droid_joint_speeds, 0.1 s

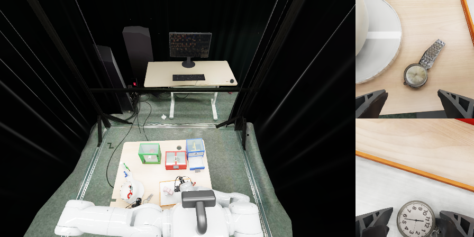R joints -71 -69 15 -104 83 31 -71, 280 43 17, 40 14 -91, 34 -94 0, 50. L joints 113 15 -30 -133 -81 -20 33, 145 330 72, 43 -3 -90, -7 -100 0, 54. Camera -57 72 1274, 64 -1 -77, -3 -100 -1

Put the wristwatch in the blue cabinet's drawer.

[0.00, 0.00, 0.00, 0.00, 0.00, 0.00, 0.00, 0.36, 0.00, -0.01, -0.01, 0.00, 0.00, 0.01, 0.01, 0.31]
